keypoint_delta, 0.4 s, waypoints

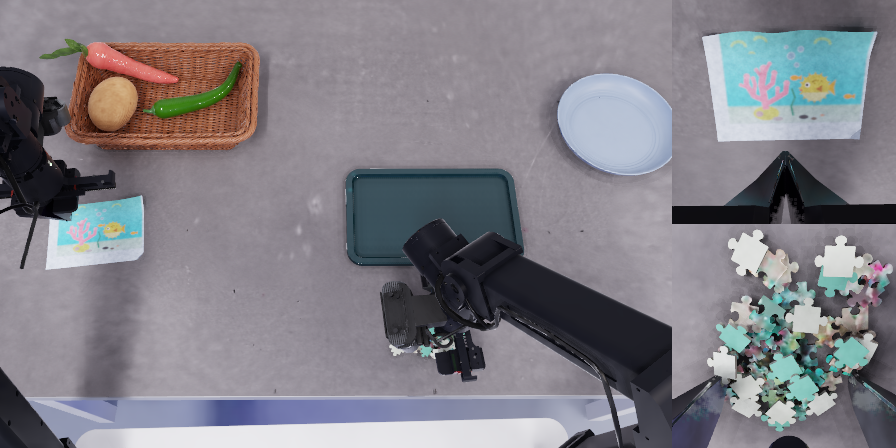R 167 835 217, 1 100 0, -12 0 99, 72. L -356 747 351, 0 100 -2, 99 0 11, 0. Camera 848, 1 91 41, 100 -1 0

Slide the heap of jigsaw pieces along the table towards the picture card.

R488500499498500504499500495 L500500500500500500500500500
